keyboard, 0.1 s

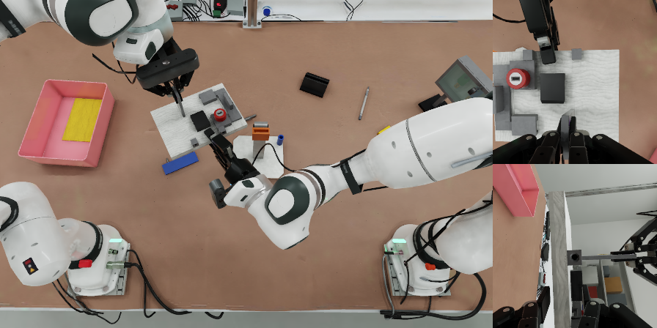R -98 713 350, -61 6 79, 1 -100 8, 41. L -173 628 419, 8 98 -16, -89 0 -45, 8. Camera 1036, 0 93 36, 100 0 0

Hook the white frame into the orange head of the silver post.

R> x1 L> x8
